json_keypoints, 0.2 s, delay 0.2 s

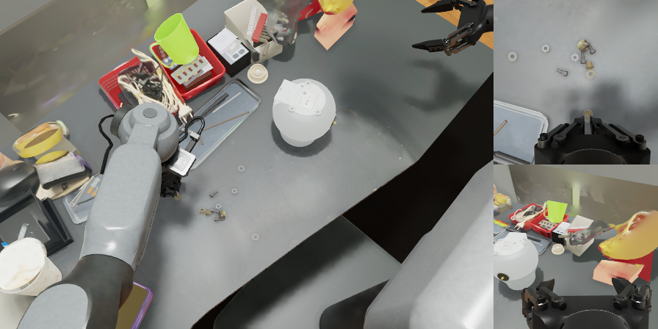R 308 -451 220, 76 30 -58, 39 -92 3, 89. L 493 103 25, -4 -1 -100, -26 97 0, 11. Camera 169 229 973, 25 -27 -93, -74 -67 0
{"right": {"points": [217.2, -486.8, 289.4, 286.7, -400.4, 218.0, 329.3, -501.2, 221.4]}, "left": {"points": [498.2, 104.5, 145.3, 489.0, 117.8, 25.4, 496.9, 87.9, 25.5]}}

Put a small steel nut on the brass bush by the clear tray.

{"left": {"points": [497.6, 105.3, 142.6, 486.6, 125.2, 22.7, 498.1, 82.4, 22.7]}}
